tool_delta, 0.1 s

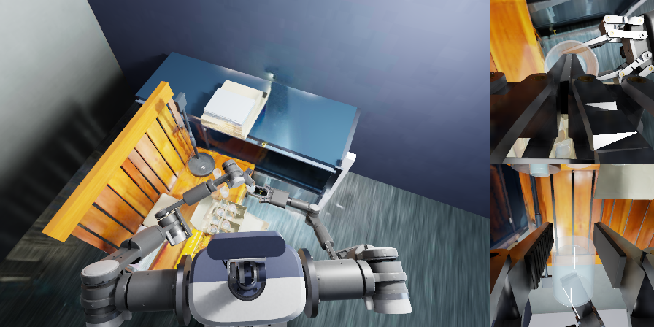R 39 1323 604, -94 5 33, -33 0 -94, 39. L 27 1255 610, 27 94 21, 78 -9 -61, 0. Camera 1479, 0 86 50, 100 0 0

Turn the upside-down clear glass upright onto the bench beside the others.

R503501499500500500495 L500500502500500500500
